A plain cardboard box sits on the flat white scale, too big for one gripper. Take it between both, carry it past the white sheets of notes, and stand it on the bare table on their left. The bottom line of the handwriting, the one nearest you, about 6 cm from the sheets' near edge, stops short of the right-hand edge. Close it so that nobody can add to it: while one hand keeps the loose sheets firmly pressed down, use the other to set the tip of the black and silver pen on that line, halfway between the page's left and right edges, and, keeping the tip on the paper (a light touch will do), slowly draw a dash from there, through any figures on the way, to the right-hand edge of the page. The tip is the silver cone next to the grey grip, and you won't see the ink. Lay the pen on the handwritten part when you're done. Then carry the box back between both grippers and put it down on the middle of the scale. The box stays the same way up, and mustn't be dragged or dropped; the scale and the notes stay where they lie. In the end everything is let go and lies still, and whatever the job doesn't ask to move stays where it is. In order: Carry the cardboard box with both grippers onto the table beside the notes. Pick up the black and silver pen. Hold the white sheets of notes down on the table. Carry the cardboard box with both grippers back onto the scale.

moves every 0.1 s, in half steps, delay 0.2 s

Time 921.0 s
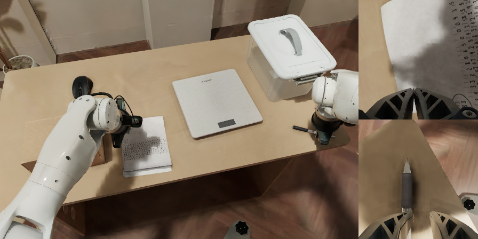C556 R619692364528596507473515405024e591581298 L458687368515590542496543410000e426629265

R523506506
R520506503
R515506506
R515506506
R513506506
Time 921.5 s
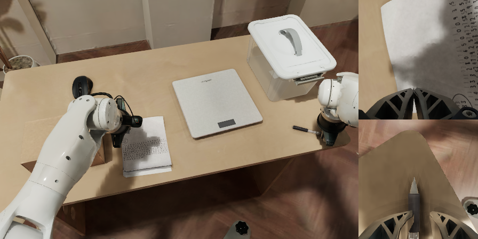C556 R624695365528596508473516405024e591585298 L458687368515590542496543410000e426629265

R511506505
R510504503
R506504500
R505504497
R505504497
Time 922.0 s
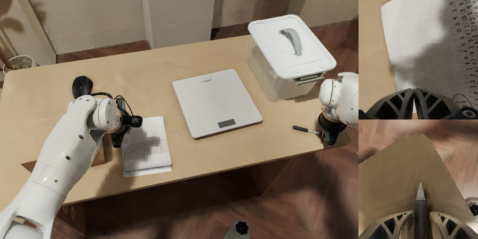C556 R625695366529595509473517405024e590588298 L458687368515590542496543410000e426629265

R505504497
R505504497
R505504497
R505504495
R504504495
R503504497
R503504497
R504504495
R505504495
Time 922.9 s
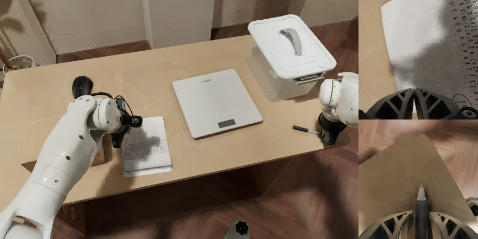C556 R625695366529595509473517405024e590588298 L458687368515590542496543410000e426629265

R503504497499498498476
R503504497499498498476
R505498497501500498490
R507496498501500498491
R505496495498500499491
R507496498
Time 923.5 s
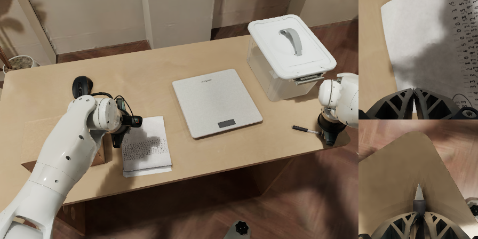C556 R625696366529595509473517405011e590588298 L458687368515590542496543410000e426629265

R508496500
R510498503
R510498503
R506498502
hold
